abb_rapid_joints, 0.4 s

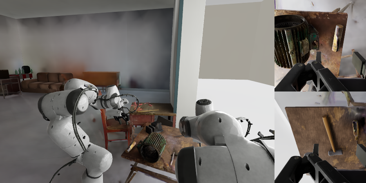R joints -2 -51 13 -162 -1 135 10, 380 -265 330, 40 -13 -91, 7 99 -11, 70. L joints -5 -32 15 -148 -4 132 9, 439 348 332, 29 -14 -95, 1 99 -14, 59. Camera -499 -203 840, 89 41 -22, 42 -91 0
T_ROB_R: MoveAbsJ [-2.0,-50.6,12.6,-162.5,-1.1,135.0,10.2], vmax, fine, tool0;
T_ROB_R: g_MoveTo 70.2;
T_ROB_L: MoveAbsJ [-4.9,-32.5,14.9,-147.9,-3.6,131.7,9.0], vmax, fine, tool0;
T_ROB_L: g_MoveTo 59.4;

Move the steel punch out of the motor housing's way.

T_ROB_R: MoveAbsJ [-3.9,-37.8,23.0,-156.1,-1.8,138.3,21.7], vmax, fine, tool0;
T_ROB_R: g_MoveTo 63.7;
T_ROB_L: MoveAbsJ [-10.6,-14.1,20.7,-134.1,-13.5,128.9,16.9], vmax, fine, tool0;
T_ROB_L: g_MoveTo 50.5;
